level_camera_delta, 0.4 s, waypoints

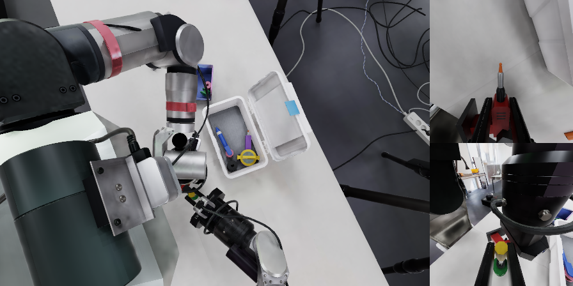R -63 747 -38, -75 32 58, 62 4 78, 18. L -86 830 29, -1 100 -4, 98 0 -21, 26. Camera 918, 0 99 15, 100 0 0

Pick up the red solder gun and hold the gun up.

R500506499500500500482 L500500500500500500474
